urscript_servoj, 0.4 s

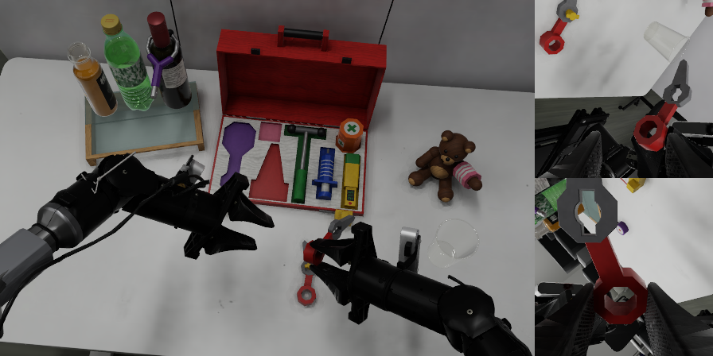R joints 25 66 -33 75 31 28, 233 -75 219, 44 74 -50, -67 -10 -74, 32. L joints -26 88 -60 -61 56 -24, 256 18 231, -1 -82 -57, 55 -48 68, 40. Camera 4 -22 954, 42 4 -91, 10 -99 0
servoj([0.4388, 1.1578, -0.5816, 1.3020, 0.5356, 0.4934]) # right
rq_move(174) # right
servoj([-0.4561, 1.5377, -1.0506, -1.0638, 0.9806, -0.4253]) # left
rq_move(153) # left

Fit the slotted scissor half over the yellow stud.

servoj([0.4469, 1.3089, -0.7063, 1.0594, 0.6079, 0.0973]) # right
rq_move(255) # right
servoj([-0.3248, 1.2209, -0.8875, -0.6134, 0.9172, -0.2879]) # left
rq_move(152) # left
